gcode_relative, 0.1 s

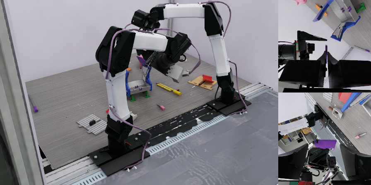R 234 24 229, -27 75 -61, 18 -58 -79, 83. L 200 14 218, 78 -19 -60, -27 75 -60, 4. Camera -726 720 745, 71 -50 -50, -58 -82 0

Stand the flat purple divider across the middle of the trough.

T1 G91 G1 X-0.8 Y-6.3 Z4.1 A-0.3 B0.6 C0.3 S83.5
T2 G91 G1 X0.0 Y0.0 Z0.0 A0.0 B0.0 C0.0 S0.0
